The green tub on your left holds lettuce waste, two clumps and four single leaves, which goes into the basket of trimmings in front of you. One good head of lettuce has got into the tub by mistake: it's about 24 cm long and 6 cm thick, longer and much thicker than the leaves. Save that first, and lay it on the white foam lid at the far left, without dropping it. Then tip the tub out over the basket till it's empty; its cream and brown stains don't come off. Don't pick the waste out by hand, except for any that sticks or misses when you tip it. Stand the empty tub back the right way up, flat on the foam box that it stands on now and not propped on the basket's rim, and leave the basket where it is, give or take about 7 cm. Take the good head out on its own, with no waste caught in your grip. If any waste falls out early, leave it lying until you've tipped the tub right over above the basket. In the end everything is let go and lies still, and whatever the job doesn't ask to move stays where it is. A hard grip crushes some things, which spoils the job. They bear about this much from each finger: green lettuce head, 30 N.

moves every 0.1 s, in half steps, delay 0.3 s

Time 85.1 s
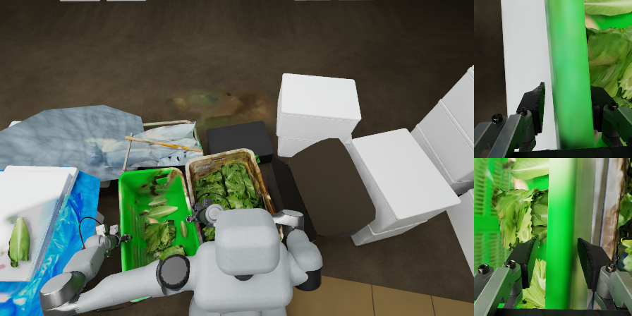C558 R439859371448584516584547528042e570796346 L359866348508594533595482527034e373729262

hold
R500500500500500500460 L500500500500500500466
R500500500500500500460 L500500500500500500466
R500500500500500500470 L500500500500500500477
R496496498500500500476 L500500498500500500484
R496498498500500500476 L500500500500500500484
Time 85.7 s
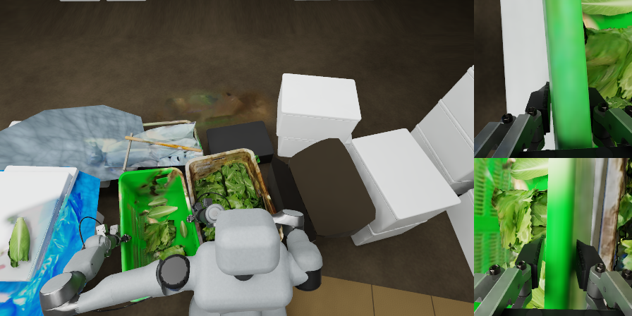C558 R439859371449584516584546528024e570796347 L359866348508594533595482526016e373729262

R496498498500500502476 L500500500500500500484
R494476497 L498478500
R494454499 L498456500
R485412505506498503490 L489420509510498501490
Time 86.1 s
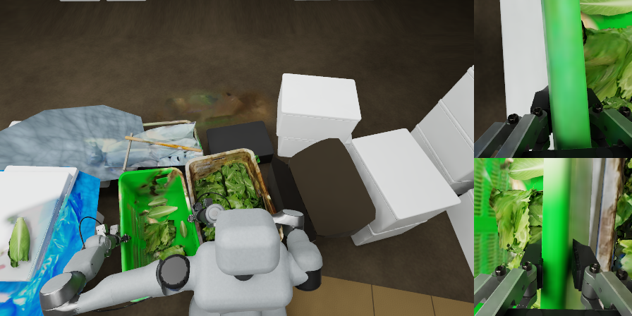C558 R439859371449584516584546528024e570795347 L359866348508594533595482526016e373729260

R476380514514498505490 L480392520516496504490
R466364517523498510479 L469376525523496506490
R462366516529498513479 L465372529531496509490
R458368516535496514479 L461374524535494512490
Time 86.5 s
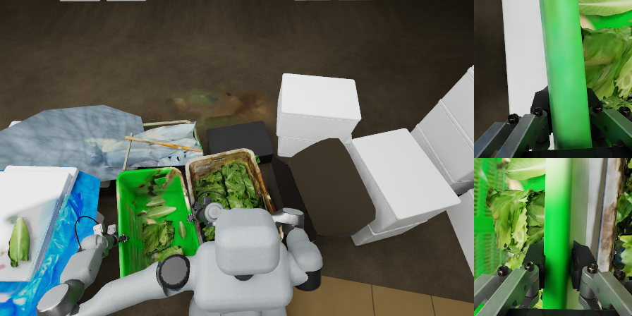C558 R438848371449584517584545530022e569794349 L358854346508593535595482527016e377729250

R456370514537494516490 L460376520539494512490
R458374514537492516490 L464376520539496514490e551492433
R460376516537492514490 L464378520539494514490e550498441
R464376520537490514490 L469376523539492514490
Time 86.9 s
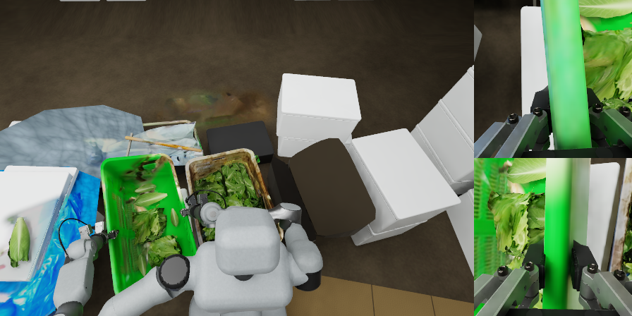C558 R431824375442574534580544541022e565789354 L352830349500584555595483526016e387729233

R467376525537488516490 L476374522539490514490
R479392528533488515490 L487386525535490514490
R491408529529490513490 L497402528531492513490
R503424532525490513490 L511418529527492513490
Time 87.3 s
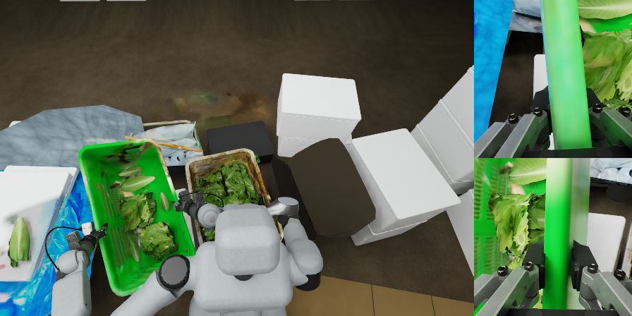C558 R424800381433557548573538557022e564783359 L346806351488566575595486528016e398730220

R510428537525490513490 L519420532527492513490
R527436549525490513490e565462517 L538426540527492511490
R538440558523490510490e577462512 L553432548525492511490
R559452574523492510490 L576440562525494511490
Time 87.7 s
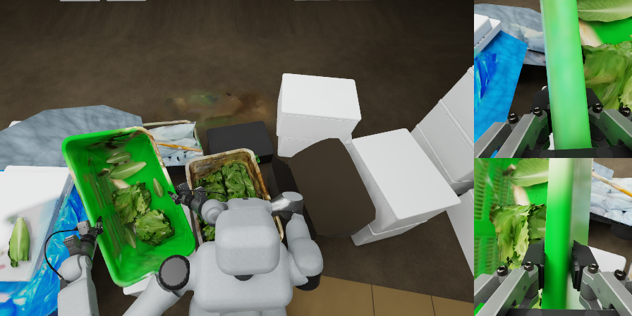C558 R424789386426545550566534567023e570777362 L347794354479553582594488532016e405734214

R570454584523492512490 L587442571527494513490e510554501
R581464589521494512490 L598452579525496513490e494558515
R585470589519494510490 L600460581523496510490
R589476592517496510490 L604466585521498510490
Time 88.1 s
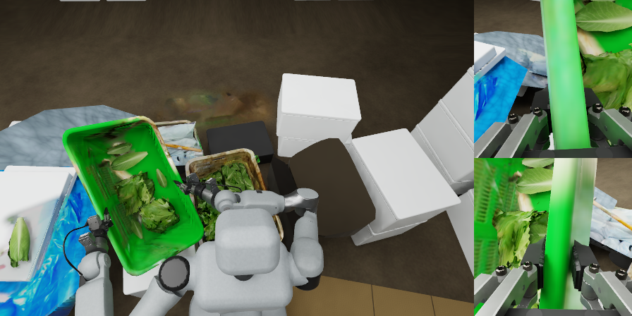C558 R434781400419531550558529576024e587771362 L358786363469540586592491537016e408741213

R589480590517498510490e570494461 L604470585521500508490
R587484588517500512490e556502460 L602474587519502508490
R589488588515502512490 L602476587519502510490
R591490588517502512490 L603478589519504510490e418546628
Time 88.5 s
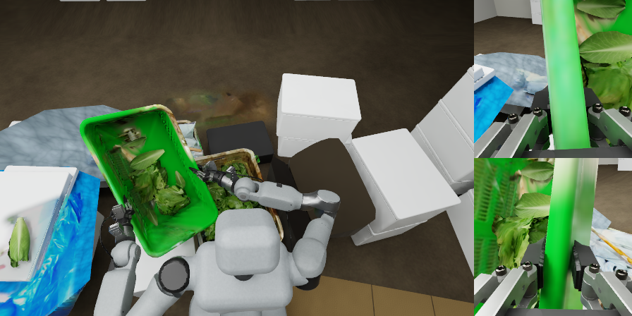C558 R451779417415521549553523582024e604767356 L377783378463527589591493540016e400750223

R591484588519502512490 L603476591521504510490e426548647
R593486588519504512490 L603476595523506510490
R594484586521504512490e514514479 L601474595523508512490
R594480584523504514490e506522481 L601468595525508515490
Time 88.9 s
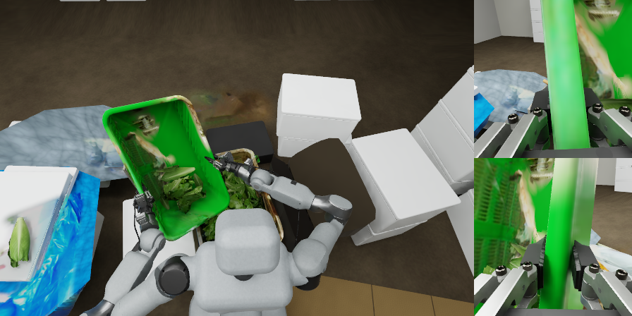C558 R471779435414508550550517585024e613767349 L396782396460513591591496541016e387763247

R594480582524506517490 L599466595527508515490
R597478576526508517490 L597460593531508515490
R595474572530508519490 L593456588535508516490
R588466559534508520490 L588446578538510518490
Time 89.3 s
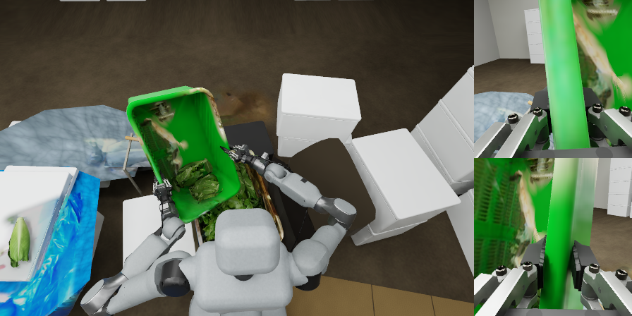C558 R490778451415492552551509585024e615770347 L415780413462496593593499538016e390781270

R583466549534508520490 L583442569538510520490
R573462530534508520490e460546498 L573436550538510520490
R567458517536510520490e454552495 L567434535540510520490
R554456500534508520490 L557430516538510520490
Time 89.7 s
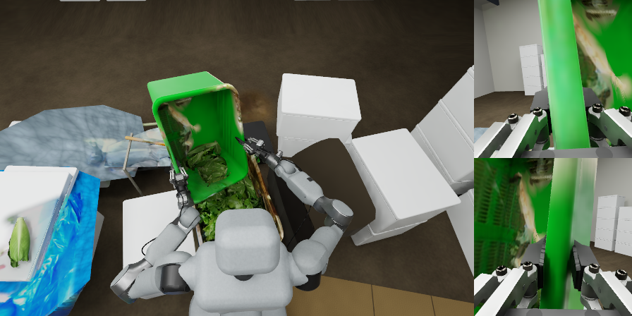C558 R506773460419471551554498584024e611774346 L429774426468473591594502534016e401796283

R549456489532508517490 L552430505536508518490
R536458480529506515490e454552483 L541436492533508515490
R527460477527504513490e434570473 L532440485529508513490
R523460470523504514490 L529442477527506513490
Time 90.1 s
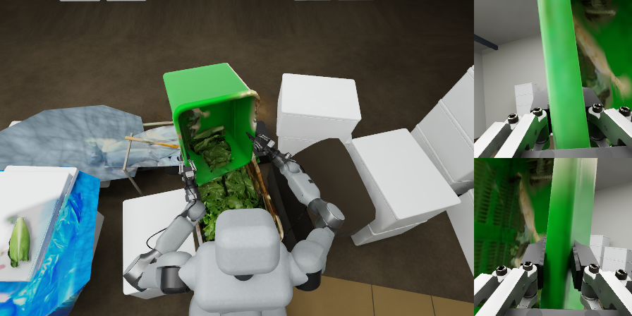C558 R518766461427449546559486579024e603783345 L440764430478449583595507530016e407800292

R523460468523506514490 L529440473527506513490
R520458462523506512490e426554474 L528440467527506511490
R518456460523504512490 L524440464525506511490
R517454452523504512490 L523438456525506511490
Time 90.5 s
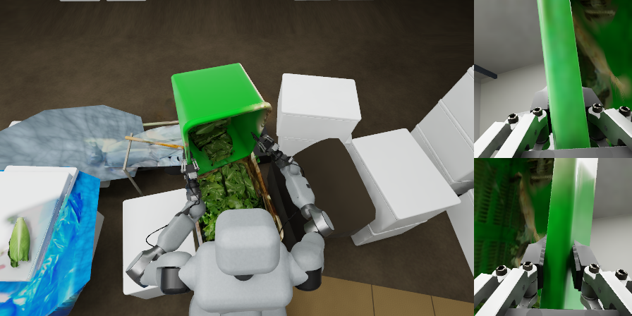C558 R523759455432437538563478574024e592794341 L444757427485434574595510528016e408801295

R512452447523504510490 L521436450527506511490
R510452441525504511490 L520438444527506511490
R509454437525504509490 L518442442525506511490e476482501
R504464446519502508490 L514450447521506508490e472478503
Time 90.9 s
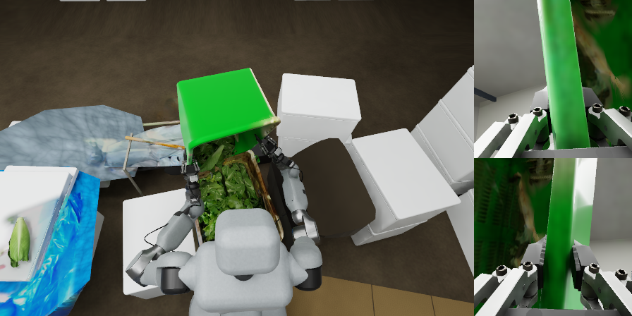C558 R527752447439427530567472569023e579802336 L447748419492423563595512528016e407800296

R505470456515502506490 L517458455517506508490
R501482474508502503490 L515470473510504505490
R499490490 L511482487506504503490
R496496498 L509490493
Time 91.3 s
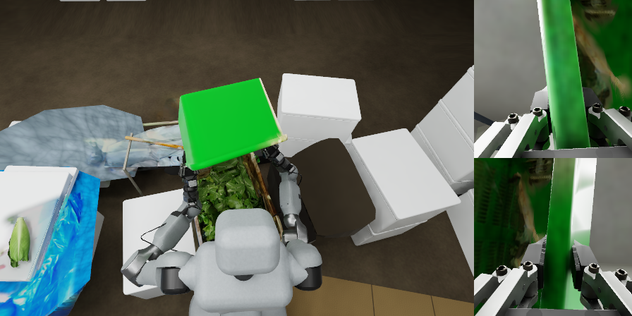C558 R529745436444420521570467563023e569806333 L448740410497415552595514528016e404798295

R494498499 L509490495
R494498499 L509490495
R494498499 L509490495
R496498500 L509490495
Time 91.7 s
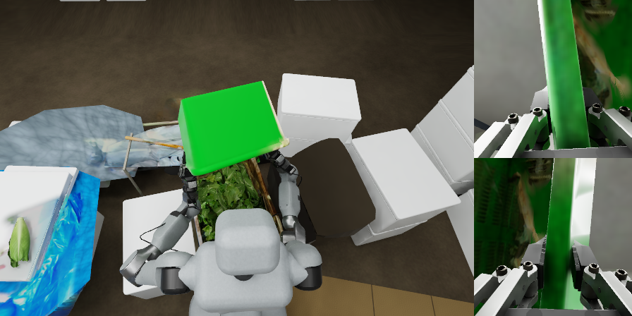C558 R529744435444420521570467563023e568806332 L448739409498414551595514527016e403797295

R496498500 L509490495
R494498499 L509490495
R494498499 L509490495
R496498500 L509490495
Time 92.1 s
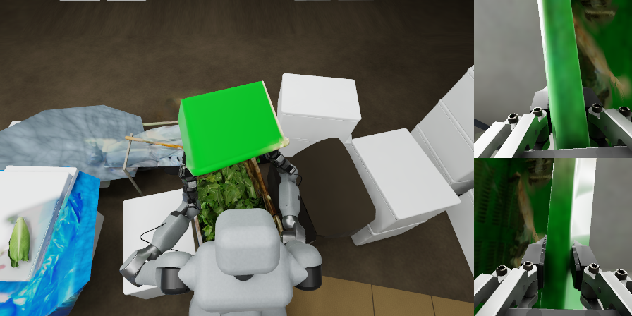C558 R529744435444420521570467563023e568806332 L448739409498414551595514527016e403797295

R496498500 L509490495
R494498499 L509490495
R494498499 L509490495
R496498500 L509490495
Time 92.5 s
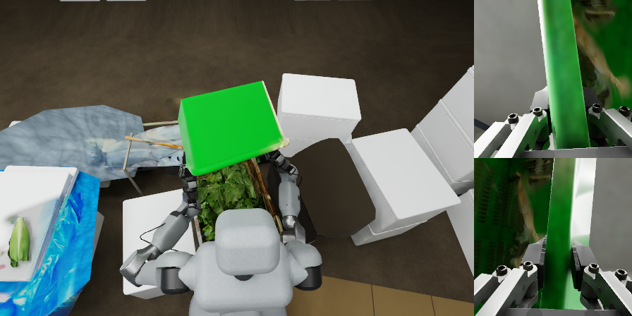C558 R529744435444420521570467563023e568806332 L448739409498414551595514527016e403797295

R496498500 L509490495
R494498499 L509490495
R494498499 L509490495
R496498500 L509490495
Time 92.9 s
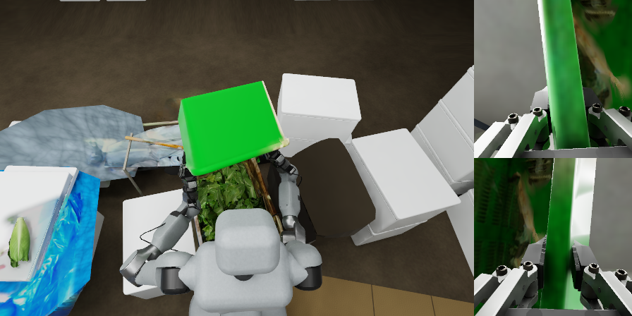C558 R529744435444420521570467563023e568806332 L448739409498414551595514527016e403797295

R496498500 L509490495
R494498499 L509490495
R494498499 L509490495
R496498500 L509490495
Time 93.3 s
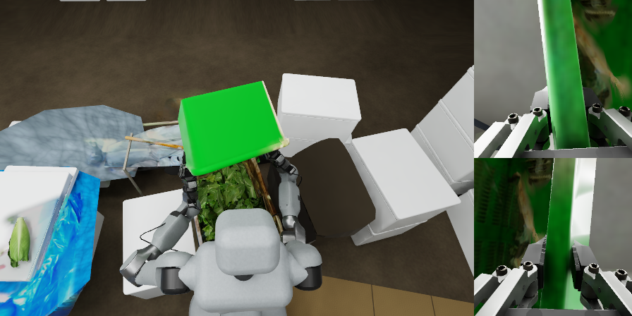C558 R529744435444420521570467563023e568806332 L448739409498414551595514527016e403797295

R488496517492498495490 L501492514494502497490
R480496536483498492490 L490492533485500494490
R469492549475498487490 L481494548475500489490
R466488555469498485490e546494501 L476492556469500487490
R465488551467496485490e556492500 L475492550467500487490
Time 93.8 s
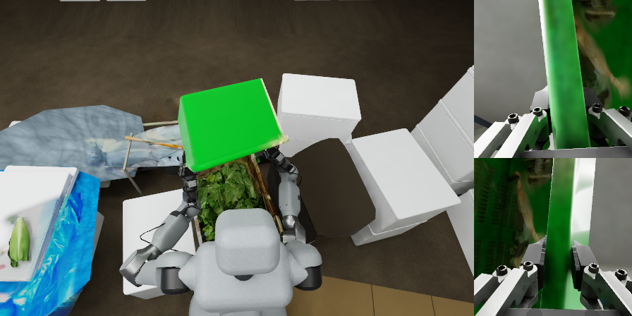C558 R526745441441424528569471567023e571806332 L446740415494420559596513526016e402796295

R463488542468496483490 L476490542467500487490
R460486534468496483490 L473488531469498487490
R461482526470496483490 L473486523471498485490
R458480516472496483490e552482507 L470484515471500485490
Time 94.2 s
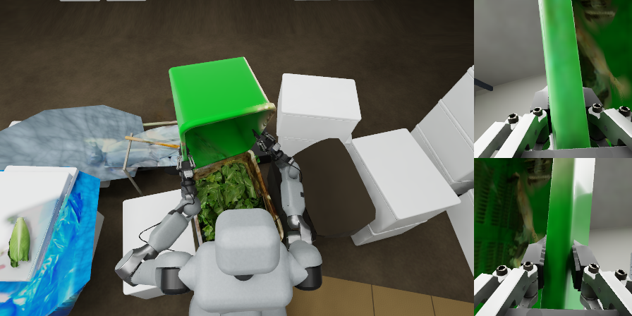C558 R520746452434439544565482574023e577805332 L440743425486437577596509525016e398793295

R455480511470496483490e553478510 L467484509469500485490
R450480501470496483490 L464482496469498485490
R448478495472496483490 L463480490471498485490
R443474486472494483490 L458478480473498485490
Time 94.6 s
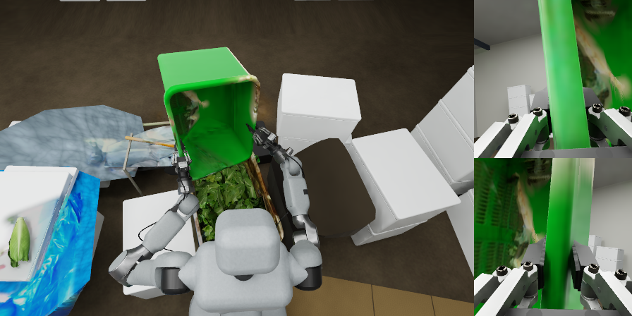C558 R512747459426464557562497578023e584802333 L432746431478466591597504525016e393788293

R440474480472494483490 L455478471471498485490
R433474467471494485490 L446478460471498485490
R426474458471494485490e510470535 L441478452474498483490
R411474444471496485490e510464541 L424480440475496485490
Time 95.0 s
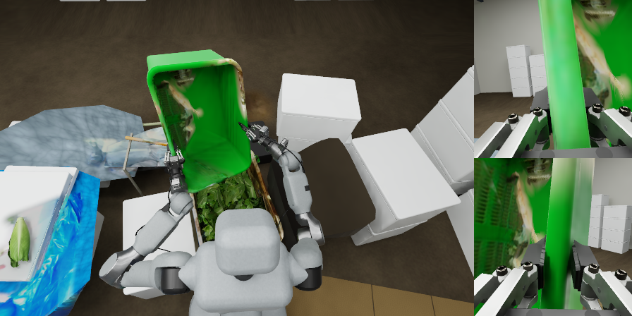C558 R502747458422490561560509579023e588798338 L423749428473494596596499527016e386780288

R402480433474494483490 L415480431475496487490
R395486423479494486490 L405484424479498490490
R396494419484494484490e551412556 L403490424483498492490
R390504414487496489490e505446545 L397500423487498493490
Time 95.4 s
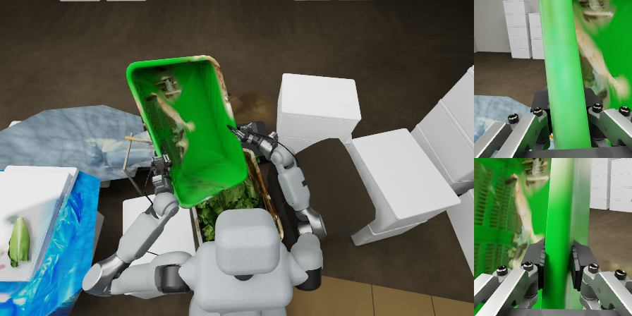C558 R487746450421510560561522576023e591791344 L410750418472517594595494529016e382773277

R393506412493496493490 L397504425490498495490e548518390
R393510412494496497490 L397512431494500495490e543498392
R395518413494498497490e449502523 L396520433496500498490
R398528413e458498520 L398532437496500498490
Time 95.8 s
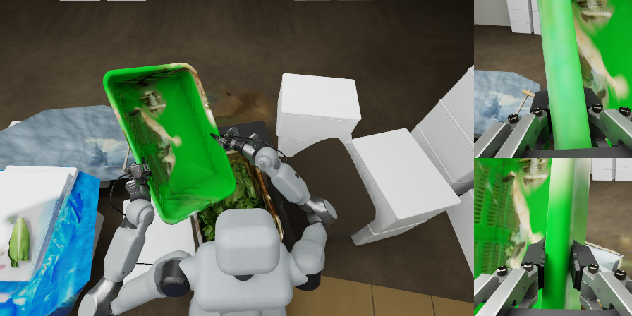C558 R466750435423525559564525573023e594780353 L389753401475531592595492529016e389774255

R400530413498498500490 L400536441e539472416
R404542414498500500490 L401546443498502498490e529450419
R404552414e449510507 L403554444498504500490
R414562415498500502490e461502508 L411564448498504500490
